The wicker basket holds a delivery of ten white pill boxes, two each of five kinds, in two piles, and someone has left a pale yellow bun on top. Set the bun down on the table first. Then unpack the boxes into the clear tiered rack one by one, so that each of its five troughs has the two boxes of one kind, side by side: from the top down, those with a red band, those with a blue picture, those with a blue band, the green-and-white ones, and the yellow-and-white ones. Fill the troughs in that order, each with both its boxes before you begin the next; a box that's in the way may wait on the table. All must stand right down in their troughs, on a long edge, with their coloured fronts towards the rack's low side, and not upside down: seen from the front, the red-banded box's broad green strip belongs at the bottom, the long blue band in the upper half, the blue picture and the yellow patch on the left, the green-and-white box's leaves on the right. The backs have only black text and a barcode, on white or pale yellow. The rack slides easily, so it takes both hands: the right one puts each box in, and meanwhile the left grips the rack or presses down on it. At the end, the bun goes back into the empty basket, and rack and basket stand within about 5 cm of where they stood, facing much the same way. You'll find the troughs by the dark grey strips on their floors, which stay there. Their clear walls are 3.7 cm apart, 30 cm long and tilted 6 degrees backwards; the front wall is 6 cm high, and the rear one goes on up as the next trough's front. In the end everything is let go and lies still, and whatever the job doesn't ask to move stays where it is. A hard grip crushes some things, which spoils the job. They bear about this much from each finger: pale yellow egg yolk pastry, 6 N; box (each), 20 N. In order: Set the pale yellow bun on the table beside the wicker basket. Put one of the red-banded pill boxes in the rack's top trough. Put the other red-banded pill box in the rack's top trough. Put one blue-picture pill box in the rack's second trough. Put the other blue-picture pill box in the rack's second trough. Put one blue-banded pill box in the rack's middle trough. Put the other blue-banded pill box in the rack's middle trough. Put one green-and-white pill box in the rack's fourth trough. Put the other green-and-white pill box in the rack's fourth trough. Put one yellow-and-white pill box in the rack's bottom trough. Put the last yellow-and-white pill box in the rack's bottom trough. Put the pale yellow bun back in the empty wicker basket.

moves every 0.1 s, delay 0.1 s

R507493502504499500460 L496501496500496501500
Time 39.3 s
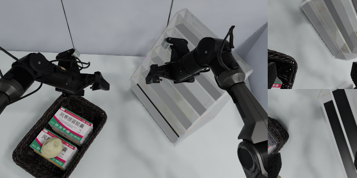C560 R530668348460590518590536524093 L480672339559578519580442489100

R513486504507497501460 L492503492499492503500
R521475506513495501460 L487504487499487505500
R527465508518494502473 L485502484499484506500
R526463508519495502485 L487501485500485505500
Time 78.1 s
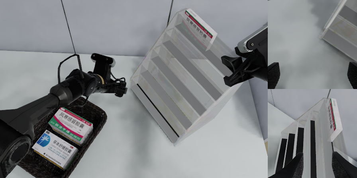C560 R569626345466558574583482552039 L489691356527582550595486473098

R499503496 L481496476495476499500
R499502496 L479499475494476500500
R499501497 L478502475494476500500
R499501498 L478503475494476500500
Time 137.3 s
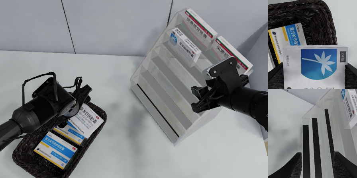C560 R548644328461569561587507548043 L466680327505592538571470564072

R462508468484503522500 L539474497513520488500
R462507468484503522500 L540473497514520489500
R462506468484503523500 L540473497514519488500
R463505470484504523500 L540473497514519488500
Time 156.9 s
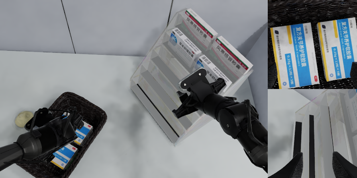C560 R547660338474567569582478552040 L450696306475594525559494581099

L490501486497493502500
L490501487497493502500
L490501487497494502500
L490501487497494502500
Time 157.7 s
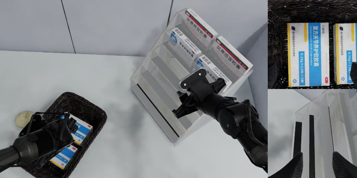C560 R547660338474567569583478552040 L448697302473594521551495586099

L495499495
L495499495
L496500496
L497500498
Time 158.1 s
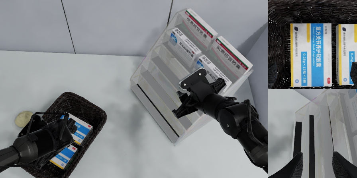C560 R547660338474567569583478552040 L447697301472594519550497586099

L499500498
hold
hold
hold
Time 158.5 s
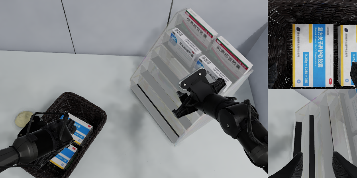C560 R547660338474567569583478552040 L446697301471594519550498587099

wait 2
L496508502499501498495
L492517504498501497495
L489529507498501495500
L488536510497502493500
L490534510497502494500
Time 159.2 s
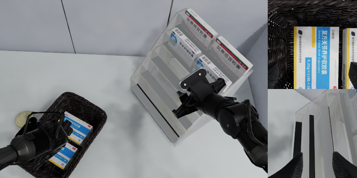C560 R547660338474567569583478552040 L442705302476596515549498587095

L493530509498502496500
L495528508499502497500
L496523506
L497518506
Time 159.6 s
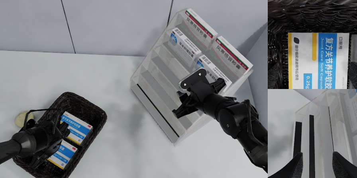C560 R547660338474567569583478552040 L440713303479597513549499587095

L499511505
L500506504
L500504503501501500495
L500503503501501500495
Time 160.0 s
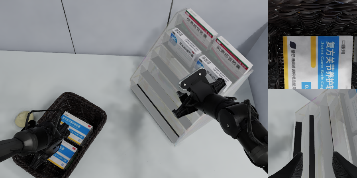C560 R547660338474567569583478552040 L439715303479597514550498587091

L500503503501501500492
L500503502500501500492
L500502502500501500492
L500501501500500500492
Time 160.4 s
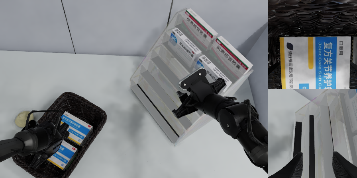C560 R547660338474567569583478552040 L439715304479597515550498587081

L500500500500500500494
L500500500500500500495
hold
L500500500500500500506
L501493500
L502486500
L501471500
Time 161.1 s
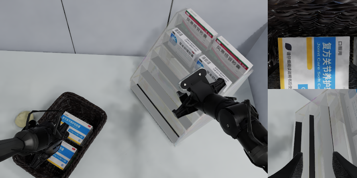C560 R547660338474567569583478552040 L439713304478597515550498586081

L502459501
L501455500
L503454500501501499500
L505454500501502498500
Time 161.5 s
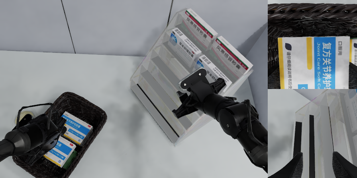C560 R547660338474567569583478552040 L439702305479596515550497587081

L506457501502503498500
R496499496497501502500 L517463505505507495500
R492497492495501505500 L528468508508512492500
R493497492495501505500 L526477507507510493500
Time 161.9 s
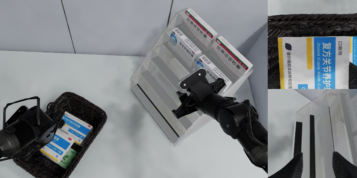C560 R545661336473569567583481553040 L443690307484596522556491582081

R488493488492502509500 L531478509508512492500
R483489484489502513500 L536477512510514490500
R485490485490502512500 L532480510509512491500
R483490483488502513500 L535478512510513490500
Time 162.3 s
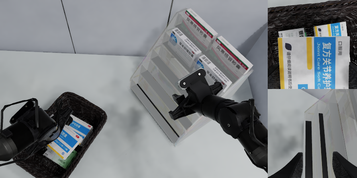C560 R541659332466571561585496552040 L452685310494595530565481574081

R481489480487502515500 L538476513511514489500
R484490483489502512500 L533478511510512490500
R482489482488502513500 L535476512511513489500
R480489480487502515500 L538474513512515489500
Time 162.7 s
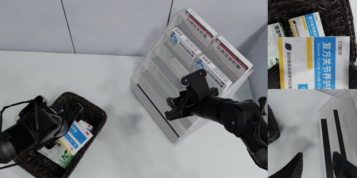C560 R535656327458573554586515549040 L461681313506592539571469563081

R484490483489501512500 L533476511510513490500
R482489482488501513500 L536474511511514489500
R480488480487501515500 L539472512512515488500
R483489483489501512500 L534475510510513490500
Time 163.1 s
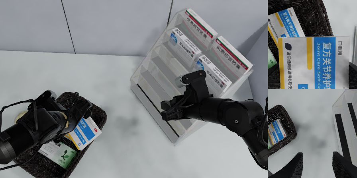C560 R530654321448572545584533544040 L470675317520587546576457549081

R482488481488501513500 L536473511511513489500
R480487479487501514500 L538472512512514489500
R483489483489501512500 L534476510510512490500
R482488481488501513500 L536475510511514489500
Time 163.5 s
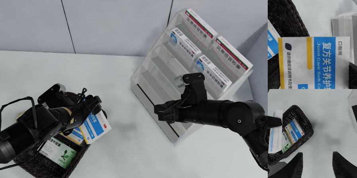C560 R524651316439570538579550536040 L479670321534579551577446534081

R481487480488501514500 L537474510511514489500
R484489482489501512500 L533475510510513490500
R484493485490500510500 L530476510510511491500
R486498488492500507500 L527477509509510492500
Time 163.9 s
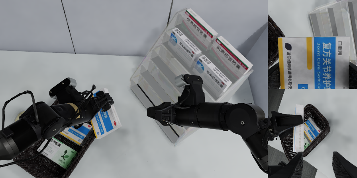C560 R519647312432565534573562530040 L487666323546573551576438520081

R487501489492499506500 L525478509508508492500
R489502491493500505500 L522479509507507492500
R490502494495500504500 L518481508507506493500
R493502497496500503500 L513484506505504495500
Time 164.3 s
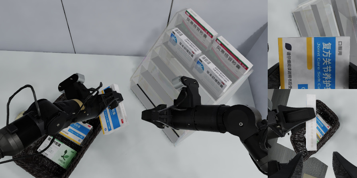C560 R516647309428563529569568526040 L494663324554567551574433510081

R494503500 L511485505505503495500
R494505502 L510485505505503495500
R493507503 L511485506505503495500
R493508503 L511485507505503495500
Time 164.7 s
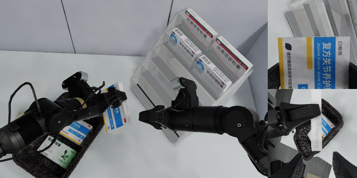C560 R514647308427561529568569525040 L496661325558565550573431505081

R492509504 L512484507505503495500
R494508503 L509485506505502495500
R496507503 L507486505504501496500
R498506502 L504487504503500496500
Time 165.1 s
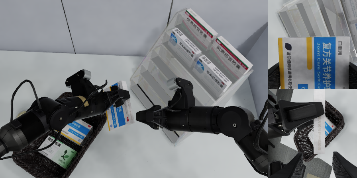C560 R513648309427561529568569526040 L498660326560563550571430502081

R498505502 L503489503503499497500
R498505502 L503489503503500497500
R498505502 L503489503502499497500
R498504501 L502490503502500498500
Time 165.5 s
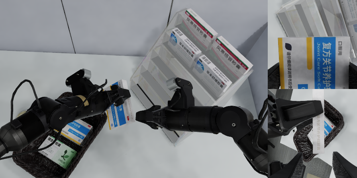C560 R513649309427562529568569525040 L499659326560562550571429502081

R499502501 L502492501
L501496501
L501498500
hold
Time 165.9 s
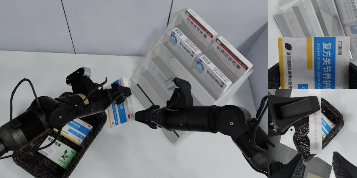C560 R512650309427562528568569524040 L499658327561560551570428501081

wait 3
R495503502
R490507505 L500499499
R483512508
R479515510501499500500
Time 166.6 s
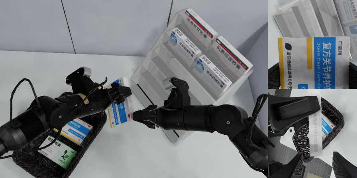C560 R509652311427562528568569524040 L499657327561560551570428501081

R482514509
R486511506
R492506503
R496503501
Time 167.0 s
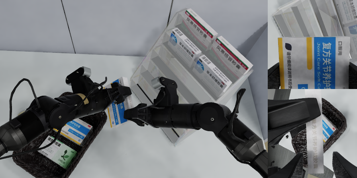C560 R504655313427562528568569524040 L499657327561560551569428501081

R499501500501499500495
R500501499501499500495
R500501499501499500492
R500501499501499499492
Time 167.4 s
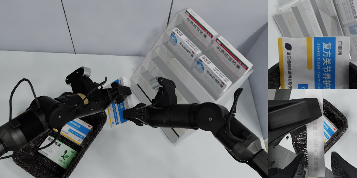C560 R504656313426562528568570524034 L499657327561560551569428501081

R500500500501500499492
R500500500501500500492
R500500500501500500492
R501500500501500499492
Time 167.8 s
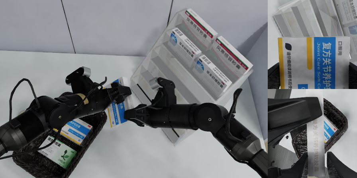C560 R504656313426562528567569525021 L499657327561560551569428501081

R501500500500500499493
hold
hold
hold
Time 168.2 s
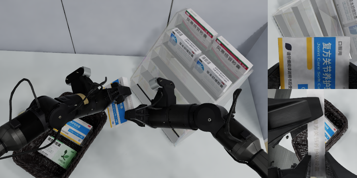C560 R504656313426562528568569525018 L499657327561560551570428501081

hold
L500500500500500500515
L500500501500500500515
L500500501500500500510
R499498499
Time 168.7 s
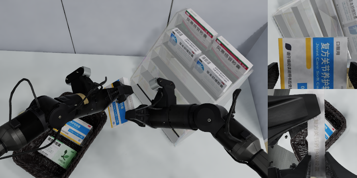C560 R504656313427563528568569525018 L499657327561560552569428501095

R499498499
hold
hold
R503502502 L497499497
R508506505 L494496495
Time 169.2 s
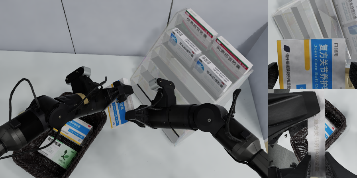C560 R504656313427563527568569525018 L499657327561560552569428501095

R515509514503499495500 L492494493
R521511520504498490500 L491494491
R524509528506496484500 L494503499501502503500
R525504534508495479500 L497511506502505505500
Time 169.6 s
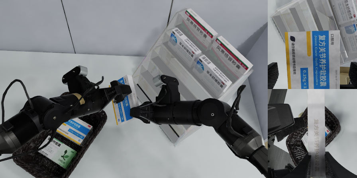C560 R509658318431566528572563528018 L497653326562559552569428499095

R526501537510495476500 L501522518505510509500
R527501538509495476500 L505529526506514512500
R528502538509496476500 L508532531507516513500
R528502538509496476500 L508531532508517513500
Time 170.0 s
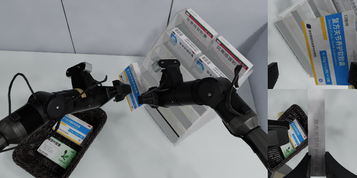C560 R518657332449580533584536541018 L498662334562563547576438483095

R529501538509496476500 L508531531509518513500
R529501538509496476500 L508531531509518513500
R529500538509496475500 L508531531509518513495
R530500539509496475500 L508531531508518513495
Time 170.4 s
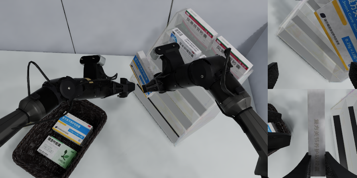C560 R526657344469587539587510548018 L501671346561567542579452461092

R530499539510496475500 L508531531508518513492
R529498538510496475500 L507531531508518513492
R525498532508497479500 L507531530508518514492
R521499526506497483500 L506531530508518514492
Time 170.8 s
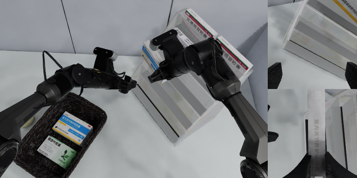C560 R535657356488588546584484552018 L504680357560571538575468442081

R513500515504498490500 L506531530508518514492
R507500508502499494500 L505532530508518514492
R504500504 L505531530508518514492
R503500503 L504529527507516513492
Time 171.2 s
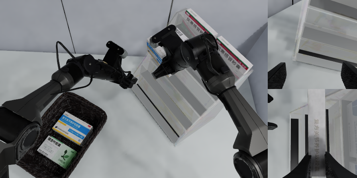C560 R537657358492588548582478553018 L506689368556576534565485425069

R503500502 L503523519505512510492
R503500502 L503521513503509508492
R502500502 L504519510502507506492
L504517508501505504492
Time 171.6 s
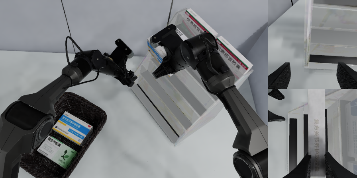C560 R537657359493587548582477553018 L508695373553578532557495418058

L504515507501504504492
L503513505500503503492
L501510502500502502492
L502509500499501501492
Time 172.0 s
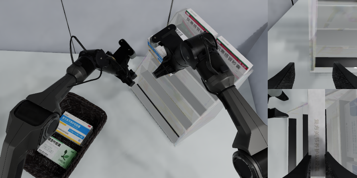C560 R537657359493587548582477553018 L509698376552579532555497417046

L503510500499501501492
L504511501499500501492
L505511501499500501492
L505509500499500501492
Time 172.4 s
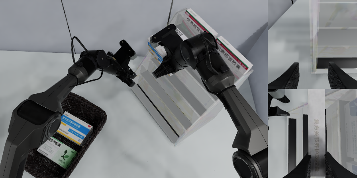C560 R537657359493587548582477553018 L509700377552579532555498416036

L505506499499500500495
L504504497
L504503497
L504503497
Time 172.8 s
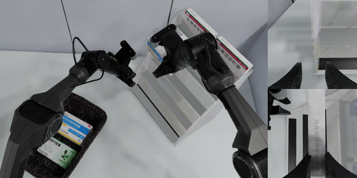C560 R537657359493587548582477553018 L509701377552579532555498416031

L504502497
L503502497
L502502498
hold
hold
